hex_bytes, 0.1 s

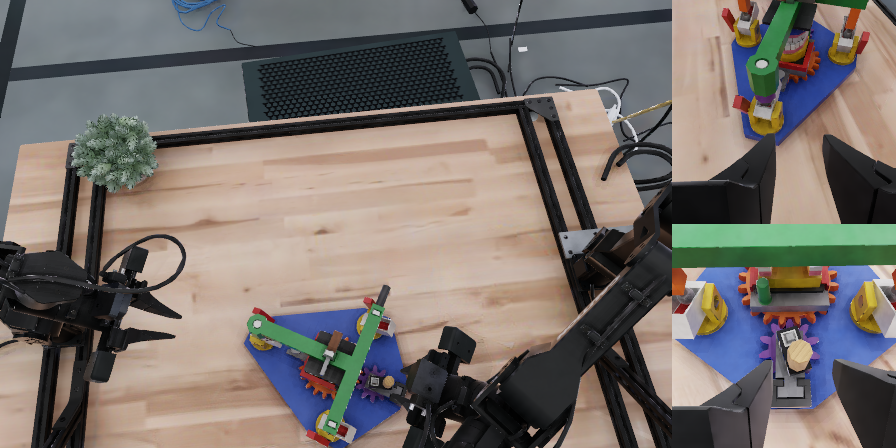R 88 788 95, -61 75 27, 40 -1 92, 33. L -249 718 167, 79 60 -11, -14 0 -99, 23. Camera 884, -1 91 41, 100 2 0

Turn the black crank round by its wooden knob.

7F980281E80080080093E800800800800800800B72
